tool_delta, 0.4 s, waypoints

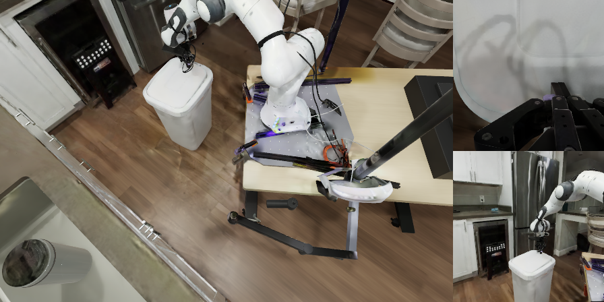R -225 1079 1111, 12 99 -11, -87 16 47, 1. Camera 773, 0 89 45, 100 0 0

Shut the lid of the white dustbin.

R496509513497498500499
